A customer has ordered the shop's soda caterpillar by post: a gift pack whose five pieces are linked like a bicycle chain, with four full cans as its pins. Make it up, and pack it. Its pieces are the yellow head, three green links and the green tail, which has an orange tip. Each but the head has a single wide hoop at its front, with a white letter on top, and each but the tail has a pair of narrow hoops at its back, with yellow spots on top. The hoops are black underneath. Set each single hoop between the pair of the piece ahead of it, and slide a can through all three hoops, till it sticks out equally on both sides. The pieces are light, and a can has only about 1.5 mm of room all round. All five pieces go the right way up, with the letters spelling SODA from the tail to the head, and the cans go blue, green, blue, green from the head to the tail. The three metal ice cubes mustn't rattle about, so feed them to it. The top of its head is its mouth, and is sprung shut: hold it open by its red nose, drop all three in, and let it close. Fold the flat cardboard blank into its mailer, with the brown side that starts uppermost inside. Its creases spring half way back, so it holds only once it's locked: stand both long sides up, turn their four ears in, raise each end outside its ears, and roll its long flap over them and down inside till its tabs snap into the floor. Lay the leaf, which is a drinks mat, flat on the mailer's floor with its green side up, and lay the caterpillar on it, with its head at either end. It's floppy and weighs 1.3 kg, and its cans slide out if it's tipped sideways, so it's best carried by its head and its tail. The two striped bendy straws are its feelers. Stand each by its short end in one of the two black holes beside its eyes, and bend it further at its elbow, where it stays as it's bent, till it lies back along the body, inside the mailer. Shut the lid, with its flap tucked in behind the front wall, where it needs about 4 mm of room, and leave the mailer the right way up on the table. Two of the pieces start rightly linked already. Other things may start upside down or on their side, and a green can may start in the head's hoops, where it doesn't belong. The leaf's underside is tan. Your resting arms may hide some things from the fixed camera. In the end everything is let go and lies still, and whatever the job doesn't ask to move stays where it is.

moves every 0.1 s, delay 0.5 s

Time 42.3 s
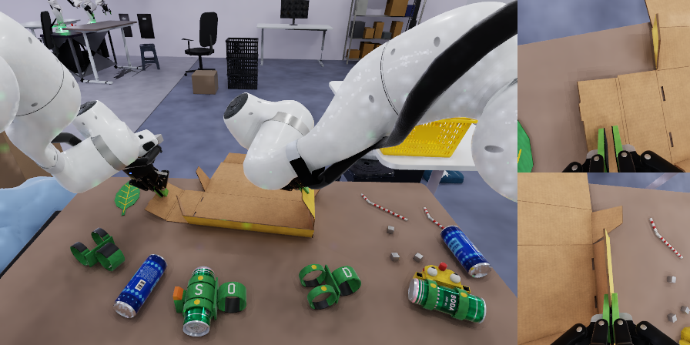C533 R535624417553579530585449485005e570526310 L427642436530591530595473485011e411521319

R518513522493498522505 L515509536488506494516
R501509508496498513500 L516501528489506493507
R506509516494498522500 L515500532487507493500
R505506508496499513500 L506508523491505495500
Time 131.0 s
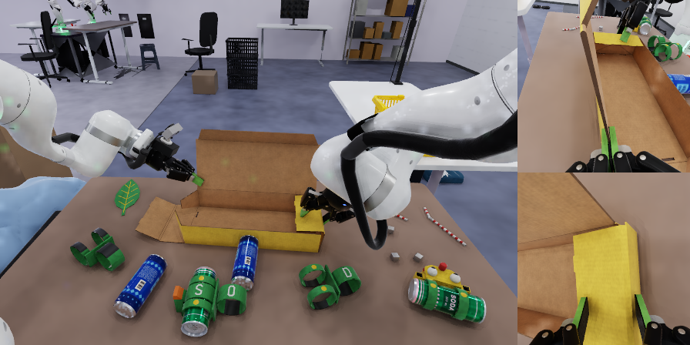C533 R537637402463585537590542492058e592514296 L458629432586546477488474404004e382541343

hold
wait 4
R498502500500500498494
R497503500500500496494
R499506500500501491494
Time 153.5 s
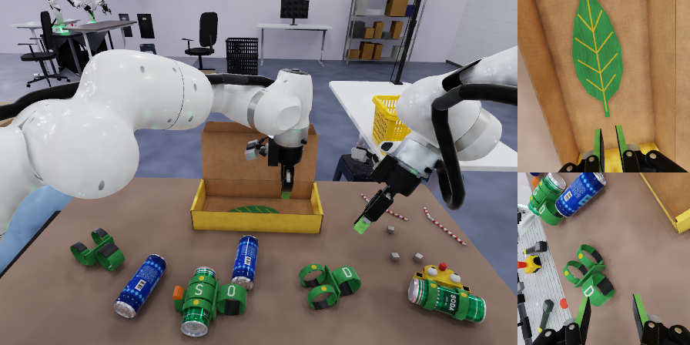C533 R558622374442578477531548582054e606511286 L521628421501600501507499600020e438547335

R498503490512493507500 L496473496502541499529
R499501498503499502500 L496473496502541499518
R499499502 L494473494502542499509
L493474492502542500500
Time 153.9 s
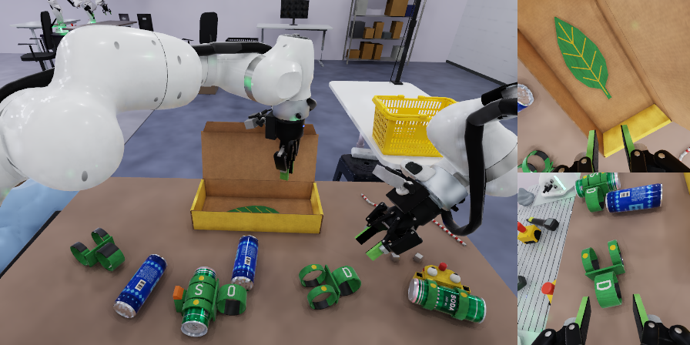C533 R558625361427566481489516598054e612511277 L520612420503600501551497586038e435542333

L491475489502541500500
L488477486501541500500
L485481484501541499500
L484485481500541499500
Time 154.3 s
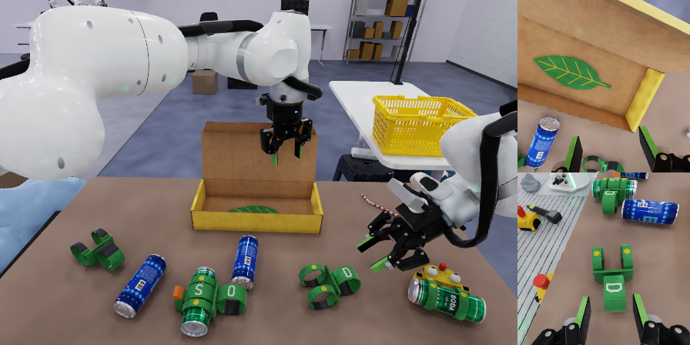C533 R558627357423562484480501598054e615512273 L519601419506600502592494540072e432538331

L484490479500541499500
L484493478500542499500
L482498477500542499500
L481500477500541498500
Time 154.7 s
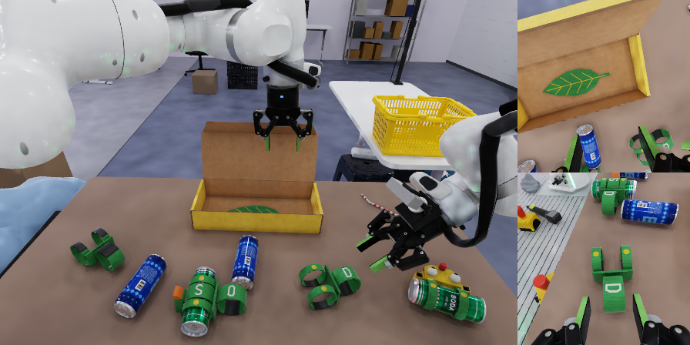C533 R558627357423562484480501598054e615512273 L516591414507600501597494478072e427533328

L482505477499541498500
L483508478498541498500
L485512480498541497500
L486515481497540497500
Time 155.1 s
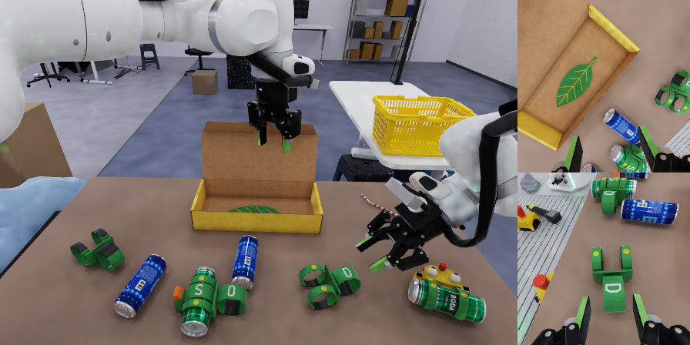C533 R558627357423562484480501598054e615512273 L508586404507600496560493420072e420525321

L487519484497540496500
L490522486496541496500
L492524490495541495500
L494525492495540494500
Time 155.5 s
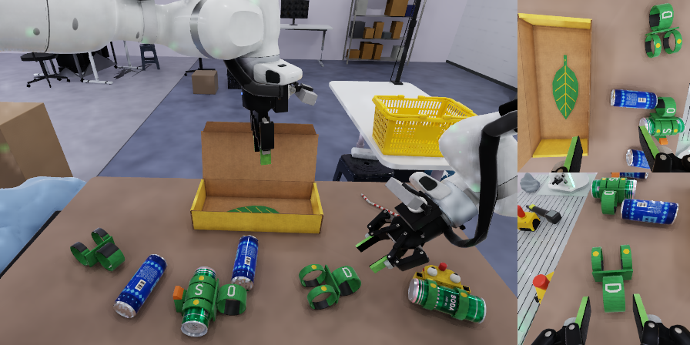C533 R558627357423562484480501598054e615512273 L502589396505599491510491401072e415521315

L496526494494540493500
L496526496494540493500
L498526497493539492500
L498526498492539492500
